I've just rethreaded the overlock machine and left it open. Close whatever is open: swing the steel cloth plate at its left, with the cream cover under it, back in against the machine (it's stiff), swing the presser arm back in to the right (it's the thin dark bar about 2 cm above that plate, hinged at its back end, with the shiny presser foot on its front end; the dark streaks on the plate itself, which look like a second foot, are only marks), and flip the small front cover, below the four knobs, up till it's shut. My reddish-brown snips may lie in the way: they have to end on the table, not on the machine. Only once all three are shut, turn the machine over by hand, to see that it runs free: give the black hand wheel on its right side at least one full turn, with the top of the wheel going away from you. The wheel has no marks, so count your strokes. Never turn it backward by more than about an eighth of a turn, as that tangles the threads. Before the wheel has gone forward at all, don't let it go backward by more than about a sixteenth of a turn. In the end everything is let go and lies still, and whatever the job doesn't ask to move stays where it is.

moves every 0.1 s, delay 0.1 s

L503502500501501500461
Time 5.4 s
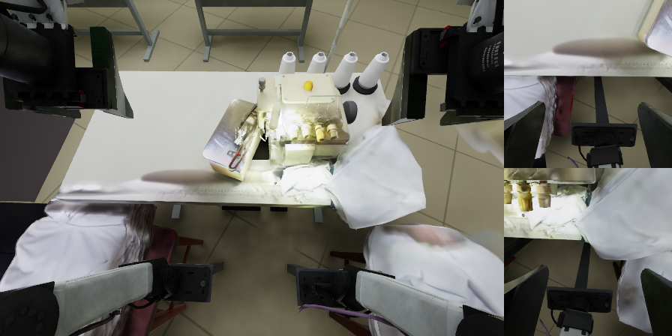C566 R561560297498588547600503499087 L436562302500587549600500499087

L506504500501501500461
L515511501503504499477
L523513501507505499500
L530515501510506498500
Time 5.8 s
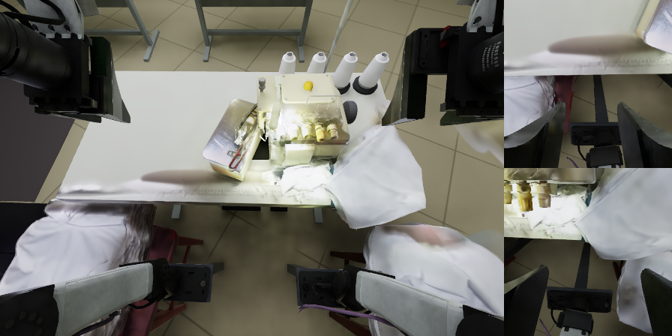C566 R561560297498588547600503499087 L439566302502589546600499496048

L534513504513507498500
L530510508514505498500
L530511510514505497500
L531513512514505497500
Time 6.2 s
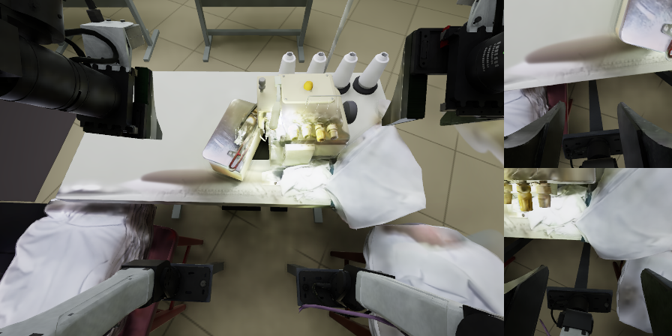C566 R561560297498588547600503499087 L451575300510585551599497484048

L534515511515505497500
L535515511515505496500
L534513512516505496500
L534512514516504496500
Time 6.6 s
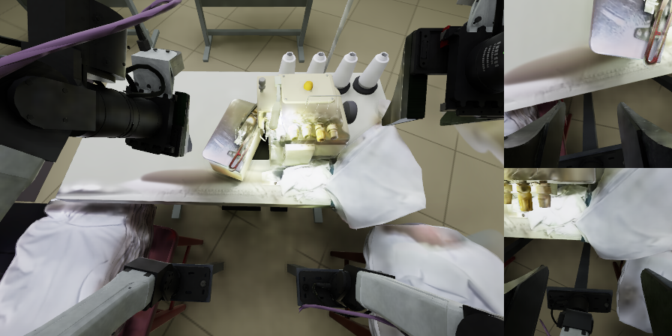C566 R561560297498588547600503499087 L463584299518582555596496473048

L524504514514502496500
L525504515514502496500
L527505514515503495500
L531509511515504496500
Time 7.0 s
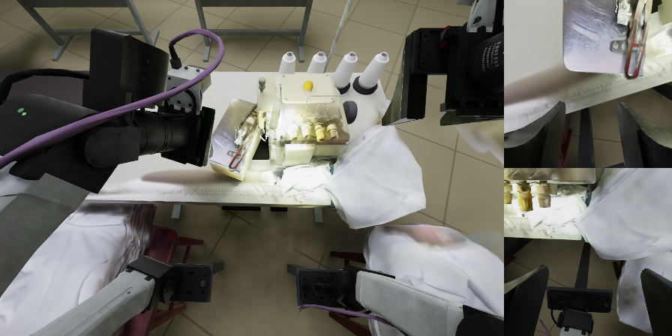C566 R561560297498588547600503499087 L472591300524577559594497466048

L526505511513503496500
L521499514513501495500
L518497514513500495500
L517498511511500495500
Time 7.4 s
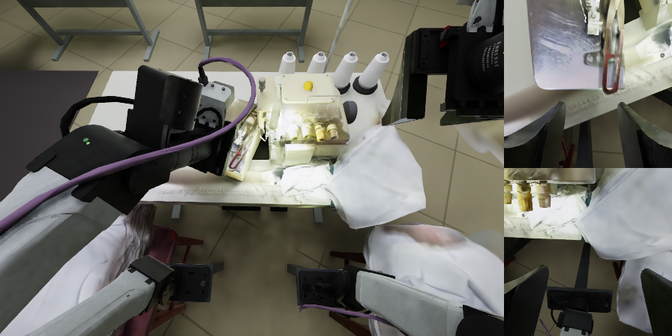C566 R561560297498588547600503499087 L480597301529573561591498459048

L515497510510500496500
L511494510510499496500
L510494510509499496500
L506493508507499497500
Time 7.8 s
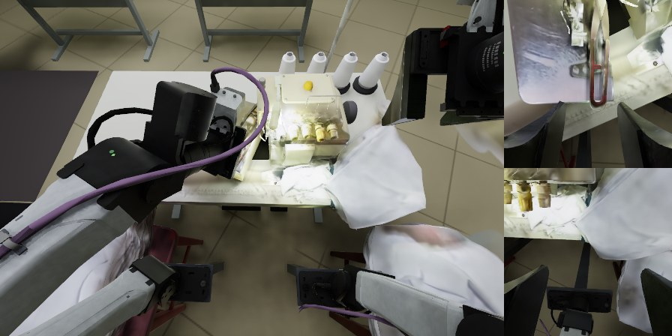C566 R561560297498588547600503499087 L484599301532570563590498457048

L506493508507499497500
L507495508507499497500
L508497506506499497500
L507497506506499497500
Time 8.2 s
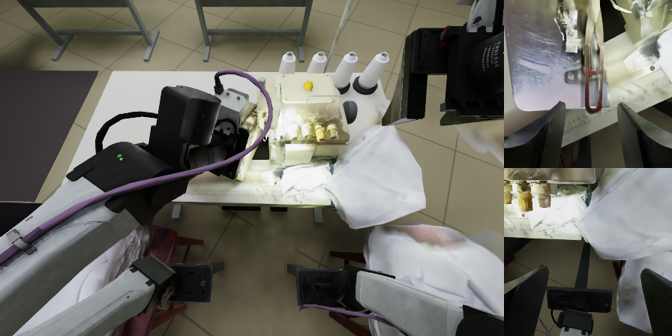C566 R561560297498588547600503499087 L486600302534569565589498455048

L505495507506498497500
L503494507505498498500
L502493507505498498500
L501493506504498498500
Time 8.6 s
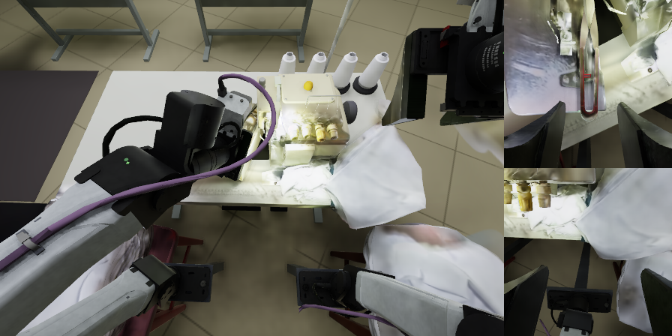C566 R561560297498588547600503499087 L487600302534568565589498455048

L501493506504498498500
L501494506504498498500
L501494505503498498500
L501496503502498499500
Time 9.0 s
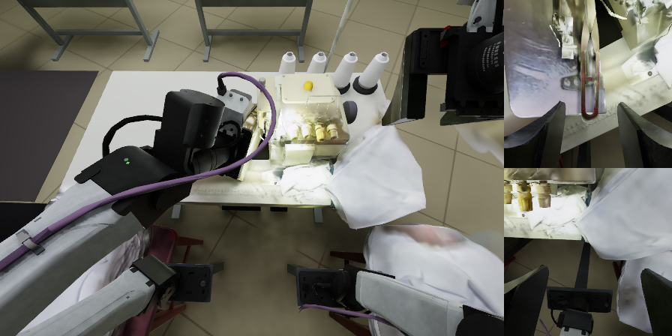C566 R561560297498588547600503499087 L487599303534566567590498456048

L500497501
hold
hold
hold
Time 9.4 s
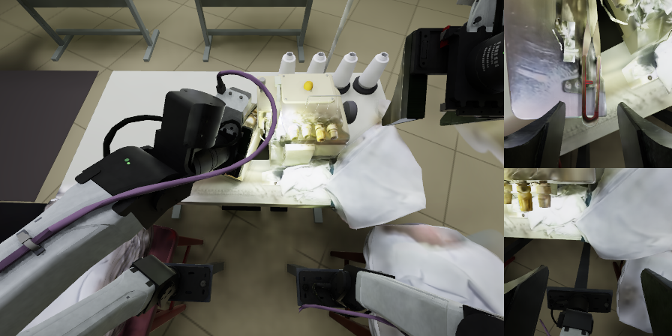C566 R561560297498588547600503499087 L487599303534565568590499457048

L500503501
L501507502
L502513504
L502517505
L502518506
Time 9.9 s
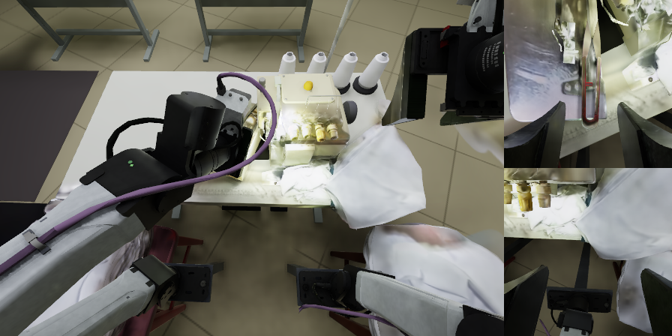C566 R561560297498588547600503499087 L487601304534564569590498457048

L503517506
L502516505
L502514505
L502514504
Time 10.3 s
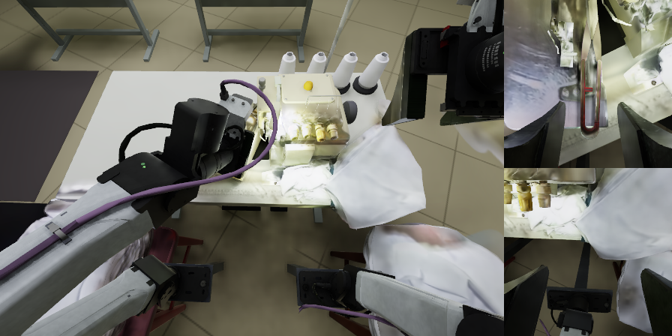C566 R561560297498588547600503499087 L488605305534564569590498457048

L502514503
L501513502
L500512502
L500510502
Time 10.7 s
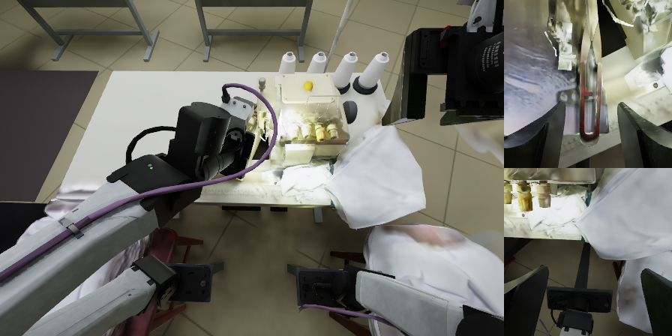C566 R561560297498588547600503499087 L488606306534564569590498457048

L500509501
L500508500
L500508500
L499508500
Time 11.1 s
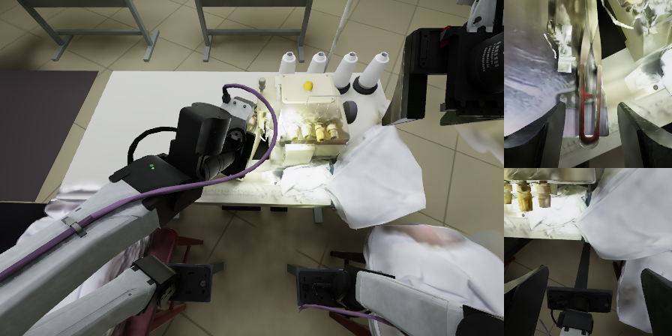C566 R561560297498588547600503499087 L489607306534563569590498457048

L499508499
L499505499
L500502500
hold
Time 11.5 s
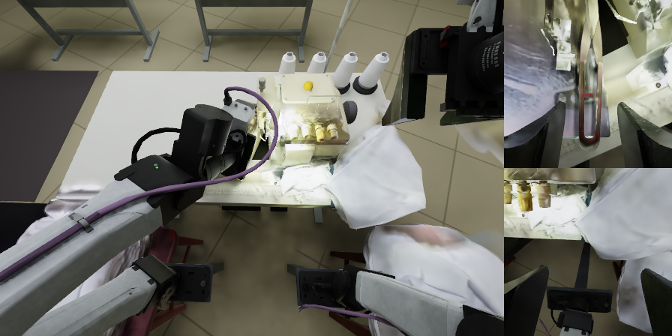C566 R561560297498588547600503499087 L488609306534565568590499457048

hold
hold
hold
L500499500501500499460
